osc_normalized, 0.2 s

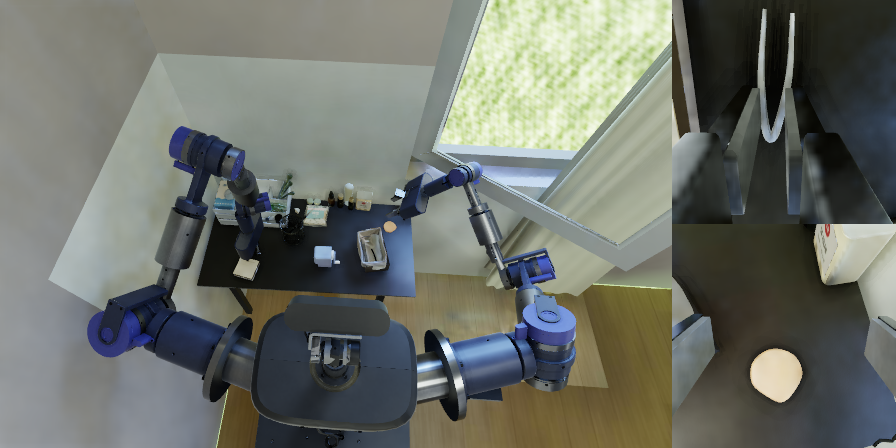R 591 -168 132, 14 54 -83, 97 -25 1, 67. L 430 333 24, 1 2 -100, 99 -17 1, 11. Camera -174 -6 1301, 50 3 -86, 7 -100 0

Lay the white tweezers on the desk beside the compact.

[-0.037, -0.024, -0.242, -0.107, 0.037, -0.009, -0.48, 0.001, -0.002, -0.031, 0.000, 0.000, 0.000, 0.89]
